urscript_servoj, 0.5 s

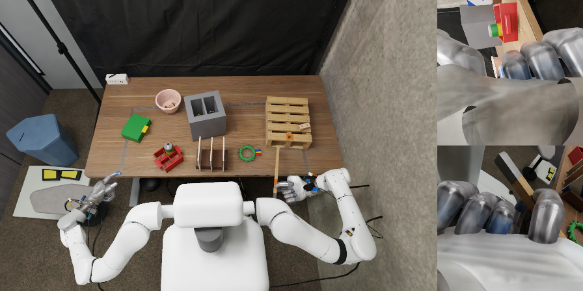R joints -113 -56 46 -118 48 -73 51, 206 -310 125, 6 100 -4, 30 2 96, 11, tips -44 -159 215, -46 -192 218, -19 -163 137, 2 -167 131, 22 -172 125. L joints 98 37 -33 -75 -46 -11 -62, 272 461 130, 23 -97 7, 75 13 -65, 91, tips -54 115 214, -58 225 215, -11 152 136, 10 155 132, 31 158 127. Camera -188 -30 1350, 46 -1 -89, -4 -100 -1
servoj([-1.9794, -0.9733, 0.7979, -2.0614, 0.8370, -1.2662, 0.8912]) # right
rq_move(226) # right
set_thumb([-0.044, -0.159, 0.215]) # right
set_index([-0.046, -0.192, 0.218]) # right
set_middle([-0.019, -0.163, 0.137]) # right
set_ring([0.002, -0.167, 0.131]) # right
set_little([0.022, -0.172, 0.125]) # right
servoj([1.7134, 0.6400, -0.5741, -1.3131, -0.8025, -0.1926, -1.0753]) # left
rq_move(16) # left
set_thumb([-0.054, 0.115, 0.214]) # left
set_index([-0.058, 0.225, 0.215]) # left
set_middle([-0.011, 0.152, 0.136]) # left
set_ring([0.010, 0.155, 0.132]) # left
set_little([0.031, 0.158, 0.127]) # left

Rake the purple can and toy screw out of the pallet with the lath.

servoj([-2.0043, -1.0341, 0.7850, -2.0187, 0.8926, -1.2500, 0.8697]) # right
rq_move(255) # right
set_ring([0.001, -0.167, 0.131]) # right
rq_move(14) # left
set_thumb([-0.054, 0.116, 0.214]) # left
